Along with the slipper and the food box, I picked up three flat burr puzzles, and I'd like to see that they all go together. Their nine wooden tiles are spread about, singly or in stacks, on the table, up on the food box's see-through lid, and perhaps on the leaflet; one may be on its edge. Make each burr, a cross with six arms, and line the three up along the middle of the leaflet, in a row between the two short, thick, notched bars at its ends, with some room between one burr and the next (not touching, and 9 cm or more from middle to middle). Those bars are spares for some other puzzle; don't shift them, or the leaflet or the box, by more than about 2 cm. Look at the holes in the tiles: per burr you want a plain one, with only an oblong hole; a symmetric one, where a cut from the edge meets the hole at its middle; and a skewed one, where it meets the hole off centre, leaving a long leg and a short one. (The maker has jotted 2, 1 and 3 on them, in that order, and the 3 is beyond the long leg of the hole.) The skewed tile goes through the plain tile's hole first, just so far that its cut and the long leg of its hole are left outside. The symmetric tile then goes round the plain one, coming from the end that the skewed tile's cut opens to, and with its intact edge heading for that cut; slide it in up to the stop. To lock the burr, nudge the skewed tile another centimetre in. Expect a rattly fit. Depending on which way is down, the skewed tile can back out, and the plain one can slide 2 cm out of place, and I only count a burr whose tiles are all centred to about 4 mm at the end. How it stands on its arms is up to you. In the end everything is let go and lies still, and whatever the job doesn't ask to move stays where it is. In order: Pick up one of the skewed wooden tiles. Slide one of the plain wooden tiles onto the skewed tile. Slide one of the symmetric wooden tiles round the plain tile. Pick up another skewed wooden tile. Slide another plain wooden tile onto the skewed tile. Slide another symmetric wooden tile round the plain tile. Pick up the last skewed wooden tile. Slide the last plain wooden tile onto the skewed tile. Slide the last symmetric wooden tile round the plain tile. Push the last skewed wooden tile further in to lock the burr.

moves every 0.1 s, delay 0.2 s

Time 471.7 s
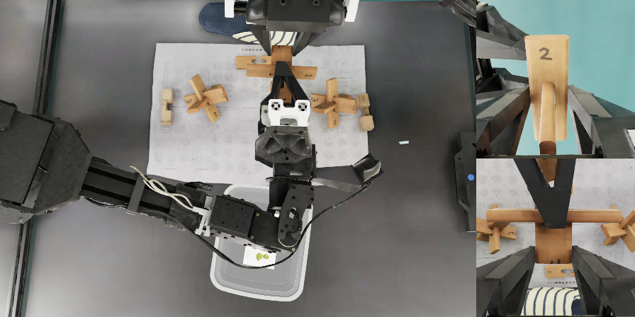C577 R513631314500593463400502505027 L514632309504500600499600500027

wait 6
L500500500500500499515
L500500499500500499515
L500500499500500500513
hold
hold
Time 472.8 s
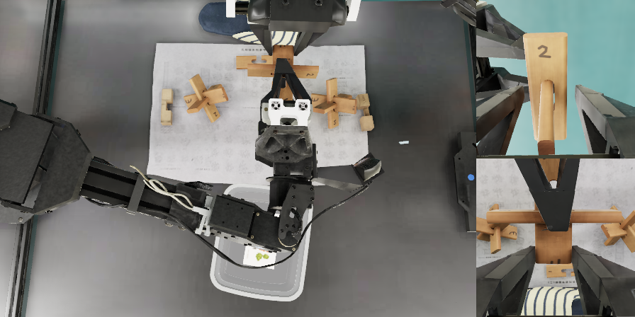C577 R514630314500593463400501505027 L514631309504500600500600500041

hold
L500500494
L500500490
L500501480
L500503471
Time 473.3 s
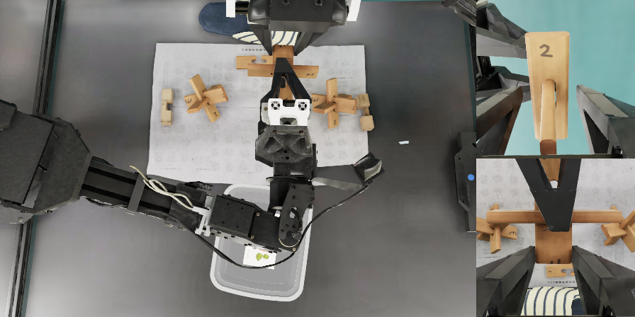C577 R514630314500593463400501505027 L514631309503500600501600500041

L500504463
L500504458
L499503463496500501500
L498503469492500501500
